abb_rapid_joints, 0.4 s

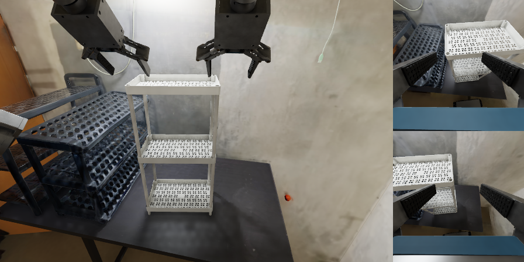R joints 64 104 -26 -46 118 82 58, 543 -81 630, 77 -7 -64, -9 -100 0, 93. L joints -30 88 -37 -74 -61 113 -55, 566 182 629, 76 -8 -65, -11 -99 -1, 92. Torso joints 359. Base. Camera 42 -1 728, 88 1 -47, 1 -100 0
T_ROB_R: MoveAbsJ [63.8,103.7,-26.1,-46.3,118.1,82.5,57.8], vmax, fine, tool0;
T_ROB_R: g_MoveTo 93.0;
T_ROB_L: MoveAbsJ [-30.1,87.9,-37.0,-74.4,-60.7,112.9,-54.9], vmax, fine, tool0;
T_ROB_L: g_MoveTo 92.4;
Set_torso [359.1];
Set_base [0.0,0.0,0.0];

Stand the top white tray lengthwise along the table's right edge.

Set_base [19.4,-4.7,0.8];
